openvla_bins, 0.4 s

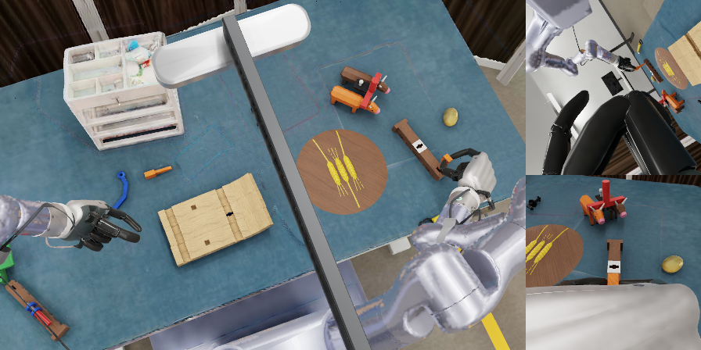R 414 -35 1265, -50 -48 72, 82 -54 20, 11, tips -11 99 106, -30 107 138, -31 74 86, -43 74 67, -58 71 57. L -235 108 1043, 98 8 18, -16 -18 97, 53, tips 24 89 126, 45 129 145, 34 77 77, 47 83 63, 62 81 51. Camera 1262, 0 -35 -94

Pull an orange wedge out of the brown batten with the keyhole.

125 121 114 130 145 81 0 128 128 128 128 128 128 128 128 128 128 128 128 128 128 128 128 128 128 128 128 128 156 128 128 128 128 128 128 128 128 128 128 128 128 128 128 128
